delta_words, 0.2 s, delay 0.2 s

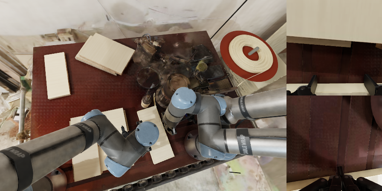R 204 729 83, 4 97 -24, 31 -24 -92, 1. L 80 743 39, 6 100 2, -32 0 95, 86. Camera 747, 10 93 34, 99 -11 0

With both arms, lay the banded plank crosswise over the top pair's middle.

R left 11 up 32 near 7 cw 1 close 1 L left 2 up 31 near 2 cw 1 open 1
